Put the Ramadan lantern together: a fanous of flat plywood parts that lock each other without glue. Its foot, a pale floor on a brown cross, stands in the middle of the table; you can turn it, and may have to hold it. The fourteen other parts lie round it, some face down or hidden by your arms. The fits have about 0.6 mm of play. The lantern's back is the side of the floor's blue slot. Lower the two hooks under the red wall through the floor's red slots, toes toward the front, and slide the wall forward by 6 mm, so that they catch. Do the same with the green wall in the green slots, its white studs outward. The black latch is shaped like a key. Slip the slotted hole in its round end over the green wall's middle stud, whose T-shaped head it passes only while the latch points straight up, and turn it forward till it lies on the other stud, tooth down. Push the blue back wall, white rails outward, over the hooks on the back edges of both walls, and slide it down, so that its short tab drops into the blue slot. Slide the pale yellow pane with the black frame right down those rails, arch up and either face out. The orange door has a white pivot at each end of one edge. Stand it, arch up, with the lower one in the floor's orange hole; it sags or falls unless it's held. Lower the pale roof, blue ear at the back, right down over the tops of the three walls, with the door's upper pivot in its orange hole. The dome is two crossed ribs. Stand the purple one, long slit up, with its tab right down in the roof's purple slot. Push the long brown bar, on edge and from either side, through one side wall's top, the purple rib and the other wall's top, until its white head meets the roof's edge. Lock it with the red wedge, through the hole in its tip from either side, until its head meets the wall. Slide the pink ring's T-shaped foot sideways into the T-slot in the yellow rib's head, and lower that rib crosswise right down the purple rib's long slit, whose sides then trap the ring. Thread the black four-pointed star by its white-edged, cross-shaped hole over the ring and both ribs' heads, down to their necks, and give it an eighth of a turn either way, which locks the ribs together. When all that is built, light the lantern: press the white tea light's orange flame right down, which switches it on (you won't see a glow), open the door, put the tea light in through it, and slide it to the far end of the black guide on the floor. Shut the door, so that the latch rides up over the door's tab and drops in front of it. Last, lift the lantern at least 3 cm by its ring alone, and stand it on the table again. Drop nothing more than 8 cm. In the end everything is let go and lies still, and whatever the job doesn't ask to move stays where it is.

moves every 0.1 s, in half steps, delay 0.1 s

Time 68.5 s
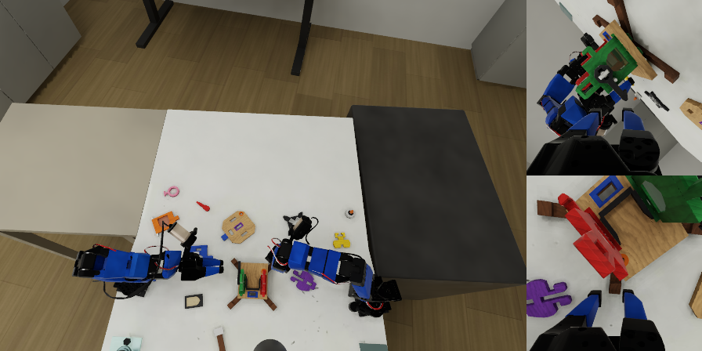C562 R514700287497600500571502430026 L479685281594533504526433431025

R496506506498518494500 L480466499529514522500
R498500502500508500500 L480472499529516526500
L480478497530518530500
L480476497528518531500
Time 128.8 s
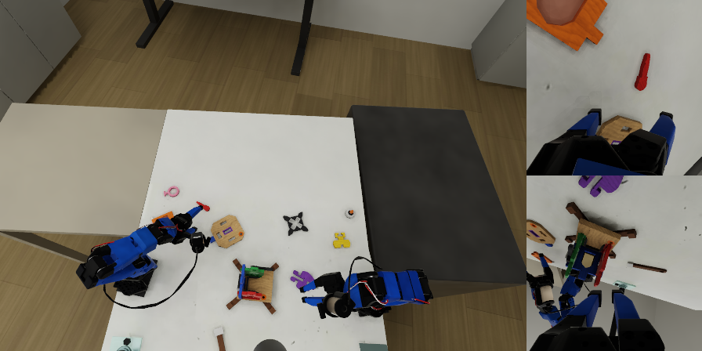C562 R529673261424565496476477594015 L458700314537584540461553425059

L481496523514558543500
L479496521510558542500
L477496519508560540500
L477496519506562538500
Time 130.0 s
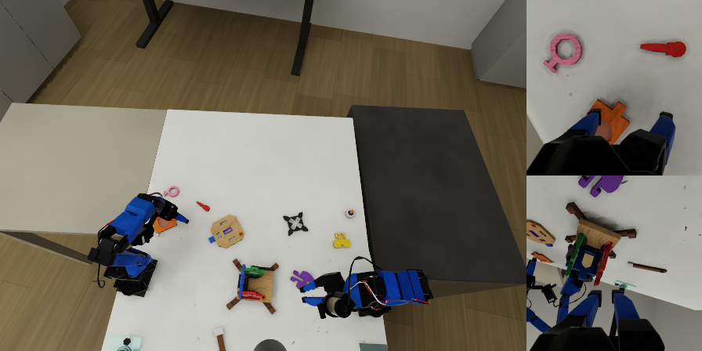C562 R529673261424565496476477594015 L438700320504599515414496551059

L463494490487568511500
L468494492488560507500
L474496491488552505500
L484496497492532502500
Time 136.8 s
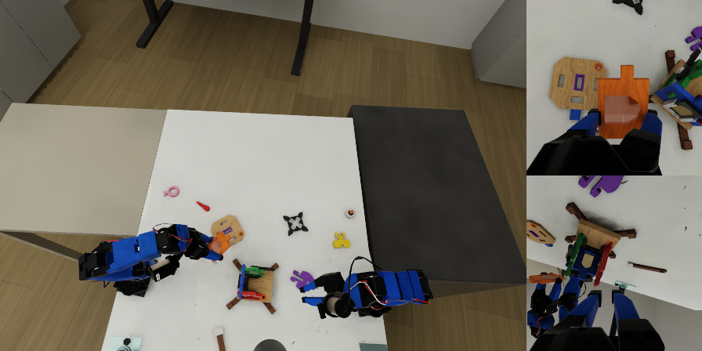C562 R529673261424565496476477594015 L478683288555582513446524581047

R492502498502496500506 L542486388464510472490
R486500495506492500506 L536496388461510478490
R463502478516474499505 L536504390461510482490
R440502463526460503500 L536512392463512488490
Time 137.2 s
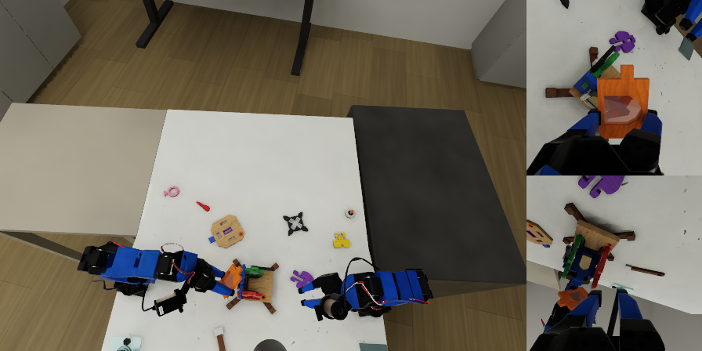C562 R527674260426567494470475592020 L486679268571570491457553573047

R427506446534448502500 L532518390464512492490
R418506434538440504500 L526518386462512494490
R426504434534446506500 L514518393466514498490
R439500437528454507500 L507516400470514500490
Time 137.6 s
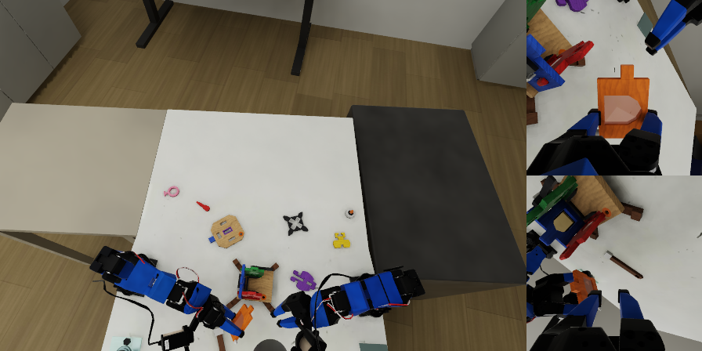C562 R513676248431570483438454564021 L493682246573560468465574558047

R464500460518472505500 L501512434480510501490
R485500483508488502500 L496506466490506501490
R494498496 L499504484
L497502490
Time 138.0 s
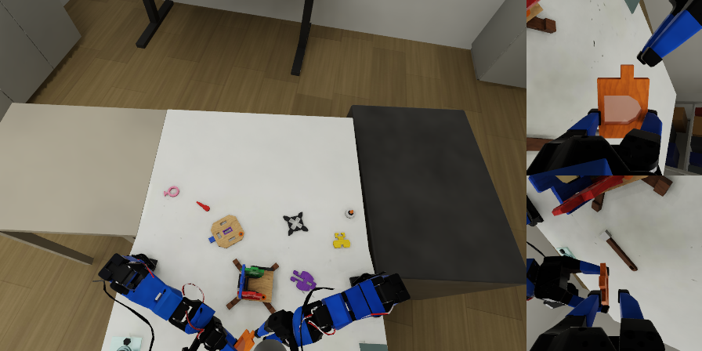C562 R506676241432570478429446546021 L493684235572555458468580550047

L498502494
L498502492
L498502494
L498502494
L498502496
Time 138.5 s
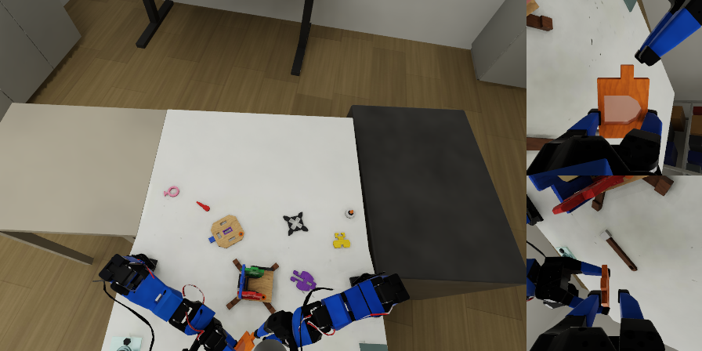C562 R506676241432570478429446546021 L493684234572555457468581550047

L498504498
hold
hold
hold
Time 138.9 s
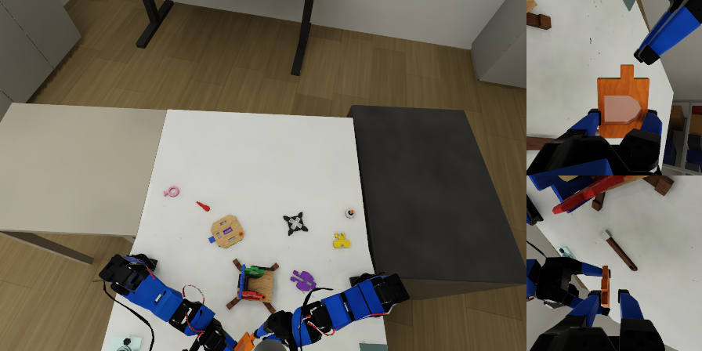C562 R506676241432570478429446546021 L493684234572554457469581550047

R494500506500504498500
R489498513498508498500
R489498511498506500500
R490498507498506502500
R490506501
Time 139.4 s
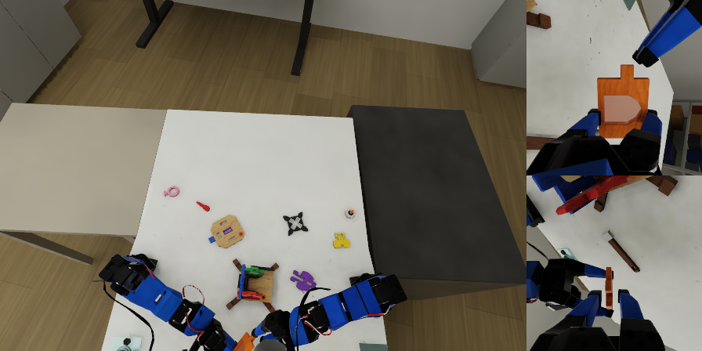C562 R504676241433571479429446546021 L493684234572554456469581550047

R486510499
R484512497498502502500
R484510497
R490506499498502502489
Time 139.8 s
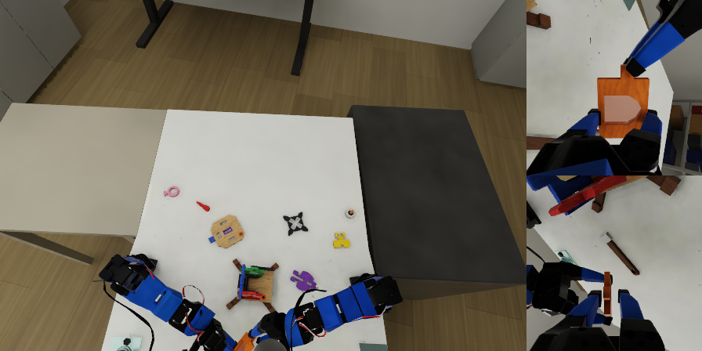C562 R502679240433571479429447546021 L493684234572554456469581550047

R494502500498502500489
R500500498498502500492
R506500496498500500500
R506500496
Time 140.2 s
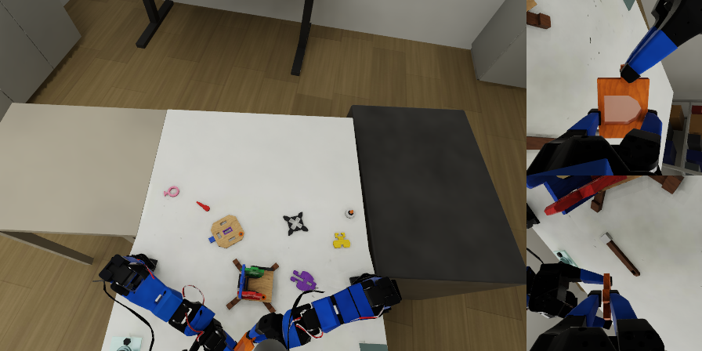C562 R502680240433572479429447546011 L493684234572554456469581550047

R506502496
R502500498498502502490
R502498498498500502490
R502498500498502500494
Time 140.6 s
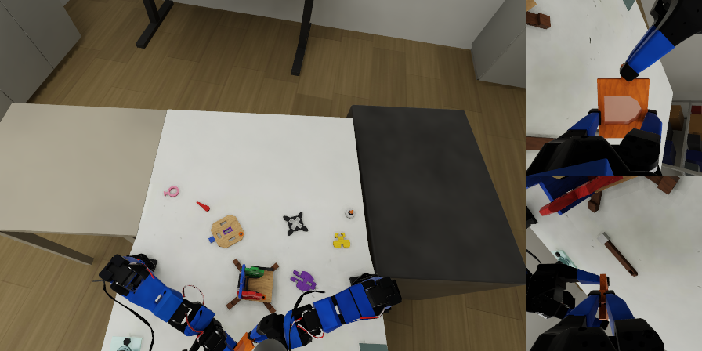C562 R502680240433571478429447546007 L493684234572554456469581550047

R500498500498502500494
R500500500498502500494
hold
hold
hold
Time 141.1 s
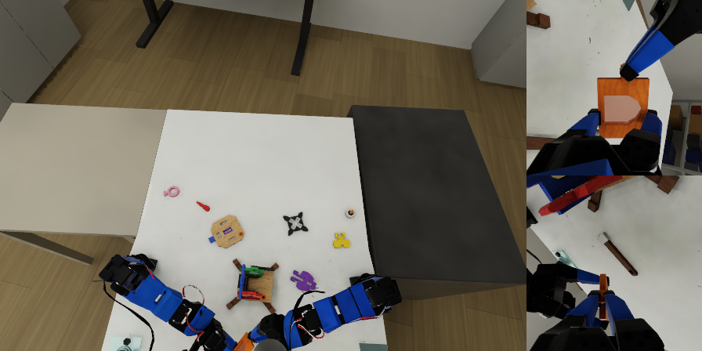C562 R502680239433571478429447546007 L493684234572554456469581549047

hold
L500502502500500500514
L500506504502500502509
L500504506500498500507
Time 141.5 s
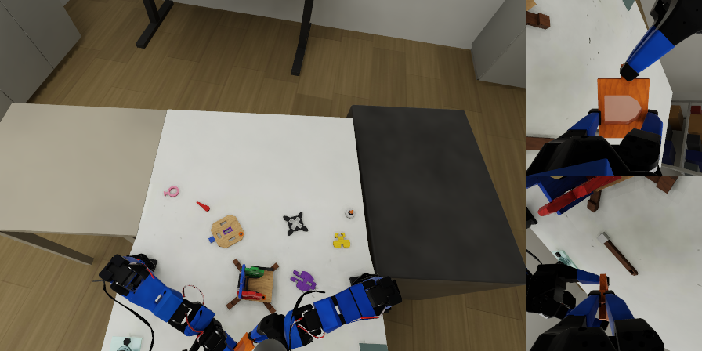C562 R502680239433571478429448547007 L493684234572554456469581549051

L500502506
L500498506
L498494506
L489490511
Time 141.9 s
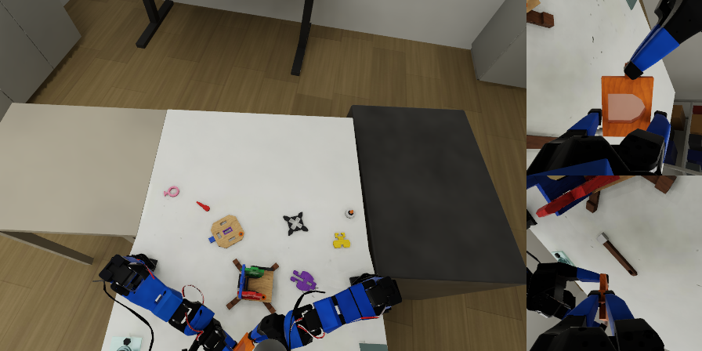C562 R503681239434571478429448547007 L493685234571555457468581550055

L481482515
L479482515
L477486515
L485488511
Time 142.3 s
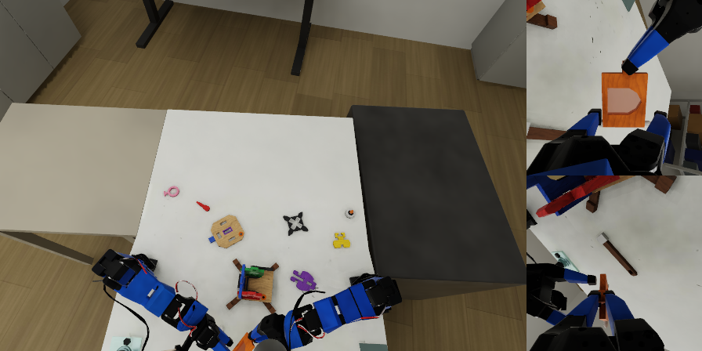C562 R503681239434571478429448547007 L488681237572554456469581549055

L494494508
L498500506
L498500504
hold
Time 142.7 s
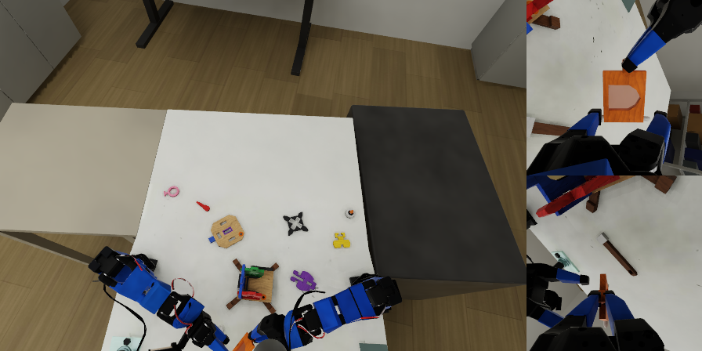C562 R503681239434571478429448547007 L488681237572554456469581549055

L500500504
L500500504
hold
hold
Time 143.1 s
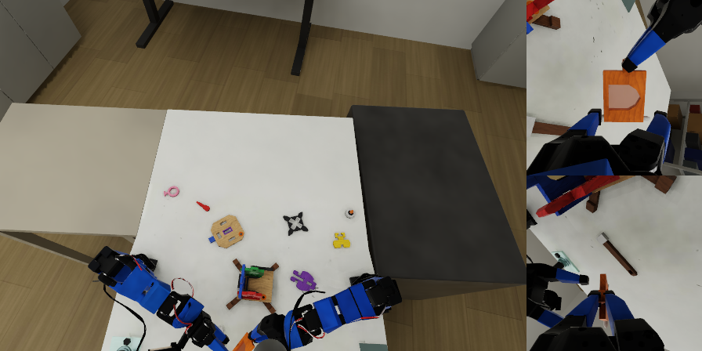C562 R503681239434571478429448547007 L487681237572554456469581549055

hold
hold
R504502508498504500494 L496498502
R507502516496508498494 L492496504502500502500
R523504527490518497494 L471490518504500506500
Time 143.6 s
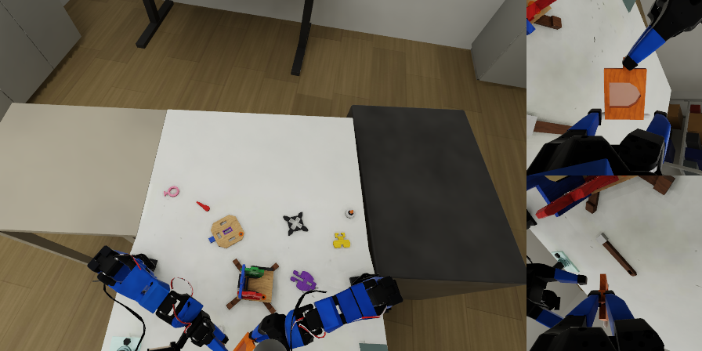C562 R503681240433571478429448548007 L487680238572554456469581550055

R540506540482528495494 L452482531504500508500
R534510532486524495494 L432474542507500510500
R519512519492514496494 L420470548509500514500
R507504510496508500494 L430466542504500508500
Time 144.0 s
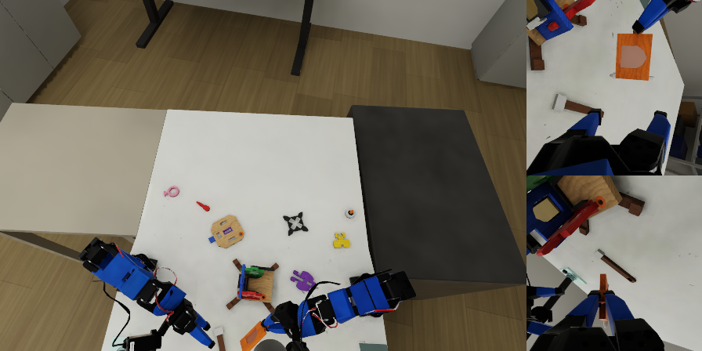C562 R510682245433571482436456563007 L472676247565565460460574555055

R500502506 L444466533502500504500
R498500504 L467480520
R498500506 L488484507
R498500506 L496492502
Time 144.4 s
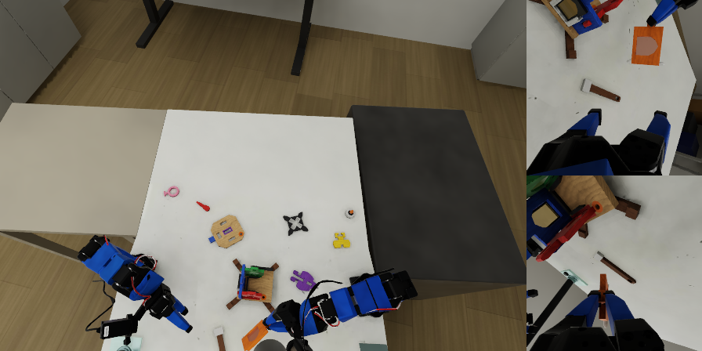C562 R510682246432571482436456563007 L464673251563568462457571556055

R498498504 L500492500
L502494500
L502494500
L502494500
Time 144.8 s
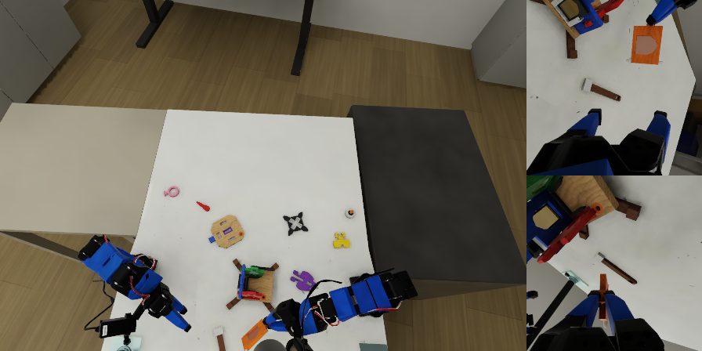C562 R510682246432571482437456564007 L464673252563568462458571556055

L502494498
L500494498
hold
hold
hold
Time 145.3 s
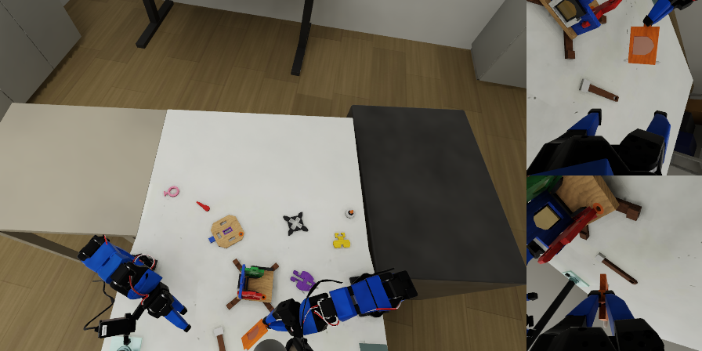C562 R510682246432571482437456564007 L464672252564567461458572556055

hold
R506502504498502498494
R513504509496506498494
R539512524486520495494
R564518537478534491494
R568522542468546492494
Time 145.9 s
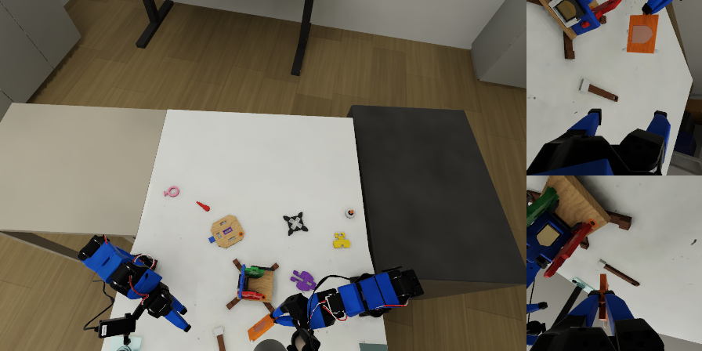C562 R516682250431570485445463575007 L464672252564567461458572556055

R566522543462554494494
R536524538460556496494
R504522534458556500494
R493526522472538499494
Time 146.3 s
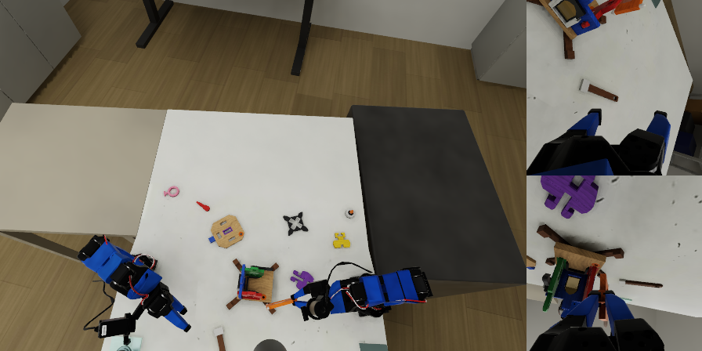C562 R525686259428569494482490598007 L464672252564567461458572556055

R491528511486518497494
R494524504496508494494
R498514502
R500506500
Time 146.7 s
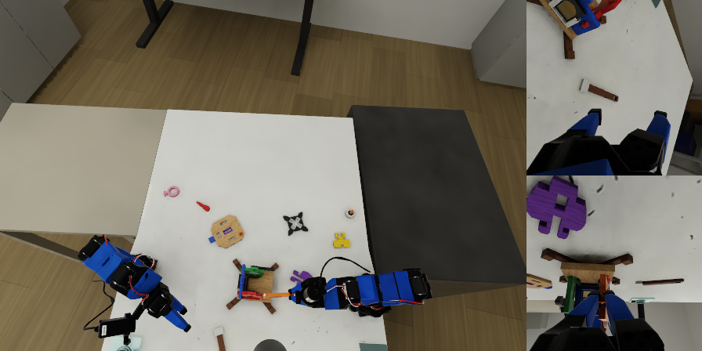C562 R523690261427568497496500600007 L464672252564567461458572556055

R502504500
R502504500
R500504500
R502504500
hold
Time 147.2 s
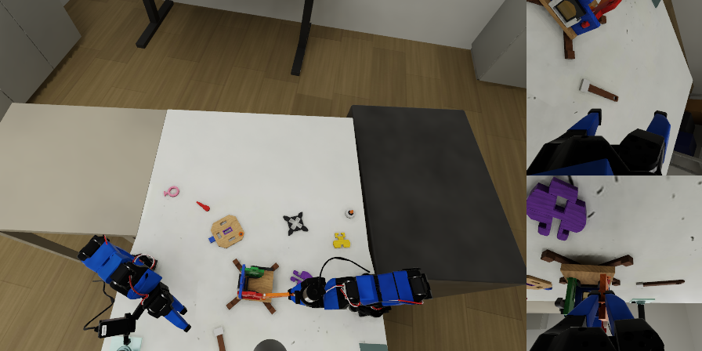C562 R523690261427568497496500600007 L464672252564567461458572556055

hold
hold
R500504500
R500506500498502500494
R500508500
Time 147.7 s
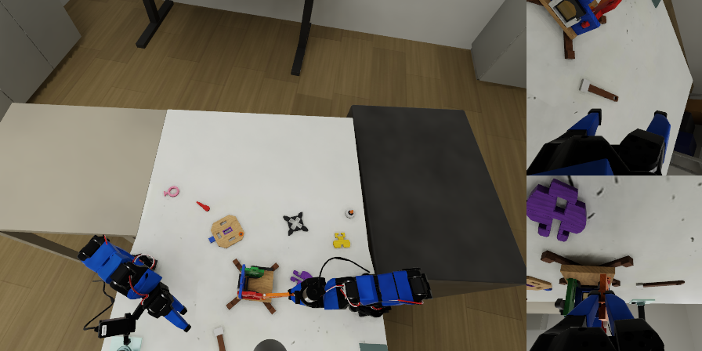C562 R523691261427568497496500600007 L464672252564567461458572556055

R500508500
R500508500
R500506500
R500508500
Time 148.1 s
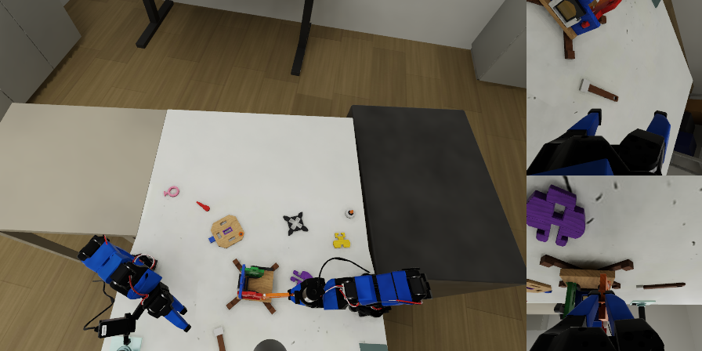C562 R523692261427568497496500600007 L464672252564567461458572556055

R500510500
R500512500
R500512500
R502508500
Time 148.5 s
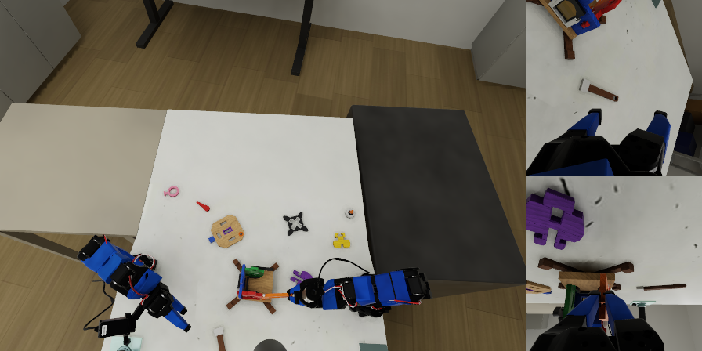C562 R523694261426567497496501600007 L464672252564567461458572556055

R502506500
R502506500
R504506500
R504506500
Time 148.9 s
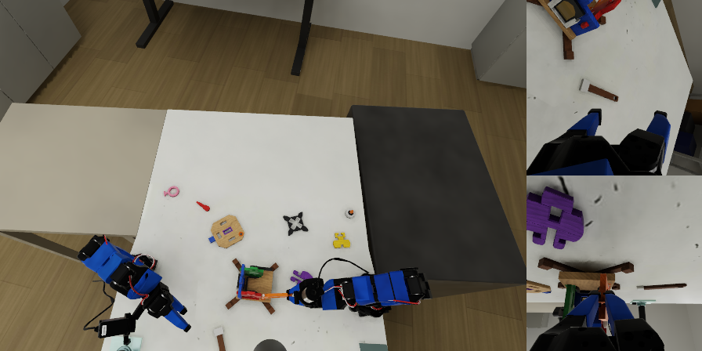C562 R522694261426567497496501600007 L464672252564567461458572556055

R502504500
R502504502
R502504500
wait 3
L504504504498494502472
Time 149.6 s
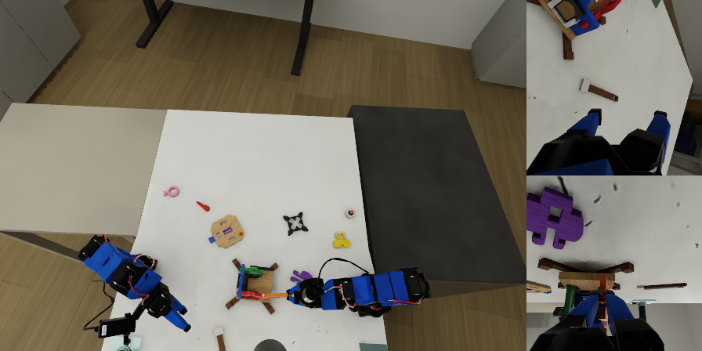C562 R522694261426567497497501600007 L464672252564567461458572556055

L509508510496488504472
L519516525484466509482
L526524541473446513500
L529528553465432514500
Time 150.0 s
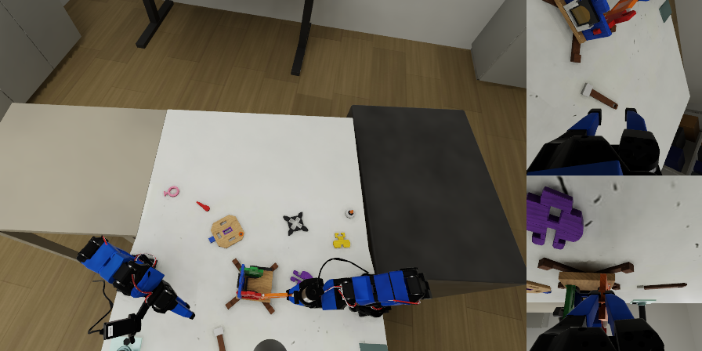C562 R522694261426567497497501600007 L466674255566567467446573541028

L531530560459424514500
L525536565457420512500
L520540567457422512500
L514540569456422508500
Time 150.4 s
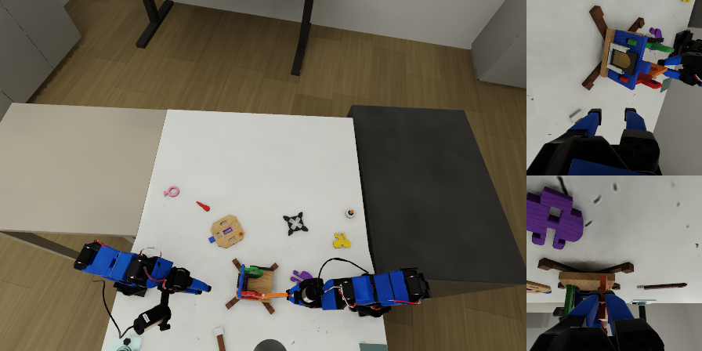C562 R522694261426567497497501600007 L472680267573567485432571481028

L510536572456420504500
L504538570456422502500
L498540570456422500500
L492540571454422496500
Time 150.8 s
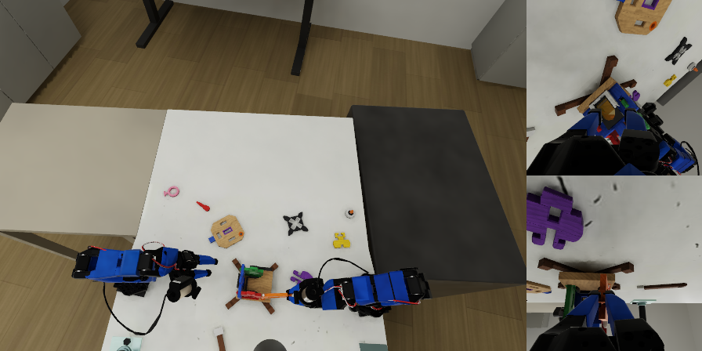C562 R522694261426567497497501600007 L475686282576565505460553425028

L486538571456422492500
L480540567455422490500
L476540567455422488500
L473538557461430488500
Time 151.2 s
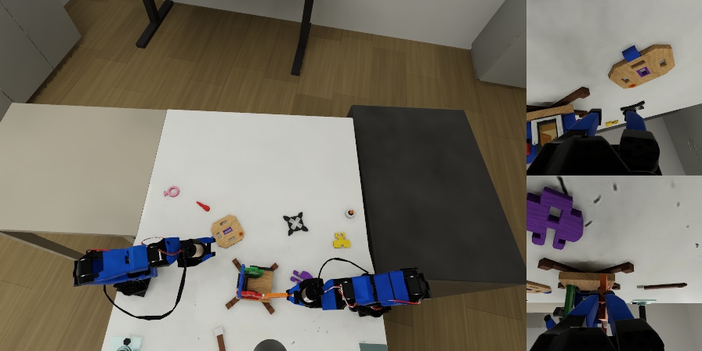C562 R522694261426567497497501600007 L472693297572564526515522404028

L473534550467440488500
L480524531480462491500
L487514515490482497500
L492508504496492500500
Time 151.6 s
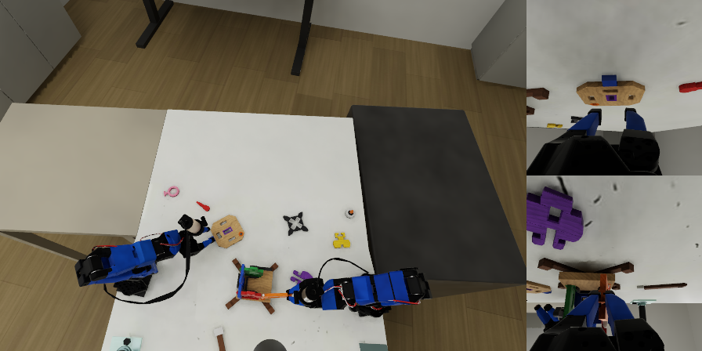C562 R522694261426567497497501600007 L469698305566564538550500413028

L494506502
L496506500
L496504500
L496504500
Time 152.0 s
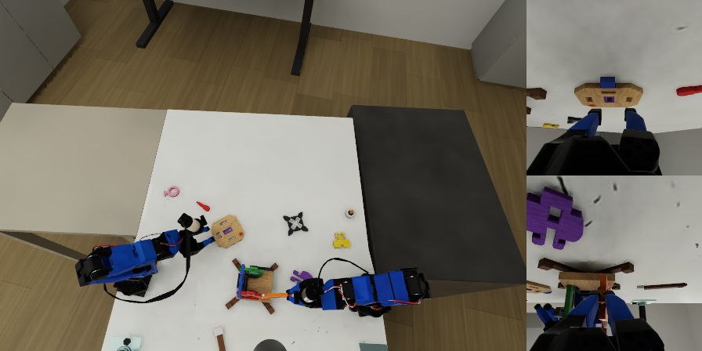C562 R522694261426567497497501600007 L468698305566565538550500414028

L496504500
L496504502
hold
hold
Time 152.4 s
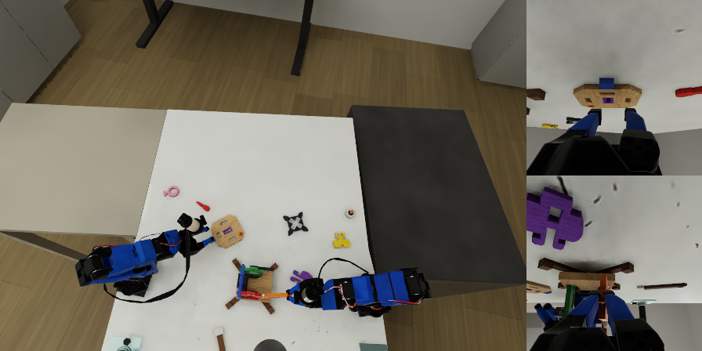C562 R522694261426567497497501600007 L468698306565565539551500414028

hold
hold
L502504496500502500500
L502508494500504502500
L502518492
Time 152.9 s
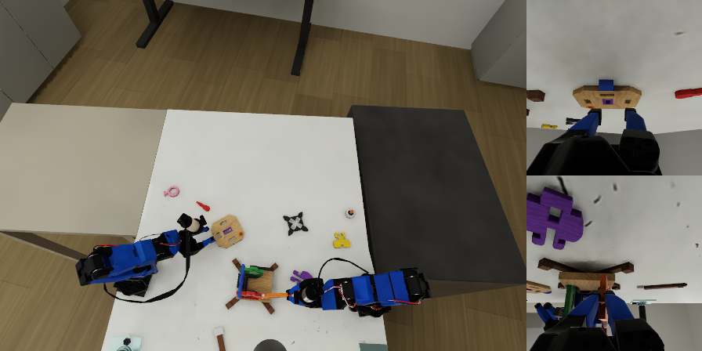C562 R522694261426567497497501600007 L468699306565565539551500414028

L504528492500504498500
L502524492
L499516490
L508508496
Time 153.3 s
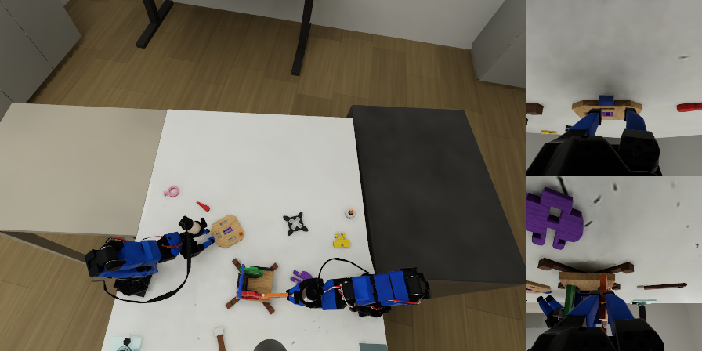C562 R522694261426567497497501600007 L468703305566565539551499414028

L510508497502504498500
L508510498
L508512498
L502506506504500500489
